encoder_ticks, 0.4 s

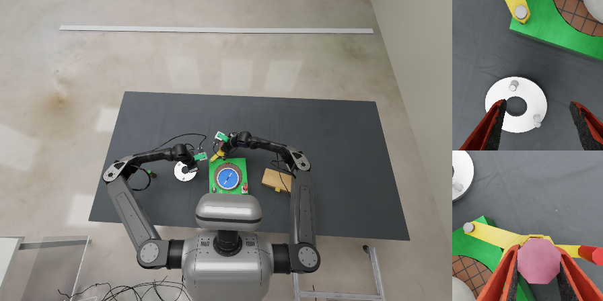R joints 30 167 -96 -17 -56 11, 534 39 137, 23 47 -85, 90 -44 0, 30. L joints -32 140 -62 11 77 -9, 413 190 142, 7 -16 -99, -93 -36 0, 59. Camera 78 5 1225, 37 1 -93, 3 -100 0
2391,3953,961,1856,1409,2177,30,1678,3638,1342,2176,2927,1951,59

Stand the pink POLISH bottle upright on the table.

2425,3946,982,1879,1399,2194,21,1678,3638,1342,2176,2927,1951,59
